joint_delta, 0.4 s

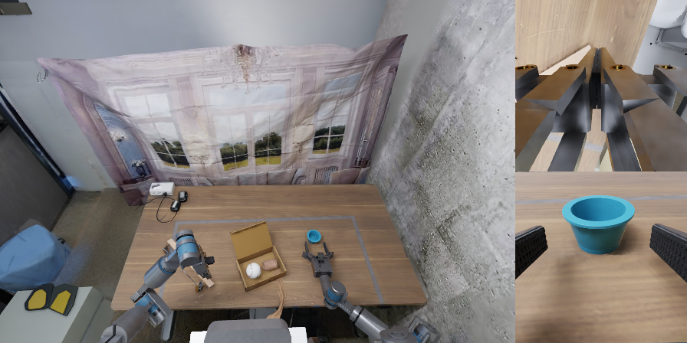R joints 123 -51 -146 -94 -20 48 79, 602 -361 32, 94 -5 -34, -6 -100 1, 91. L joints -128 -92 138 -114 -39 130 2, 391 170 169, 2 -10 -99, -96 -26 0, 0. Camera -67 -7 1304, 69 -4 -72, -5 -100 1

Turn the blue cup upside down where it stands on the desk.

R520469506575501457494502 L500500500500500500500501
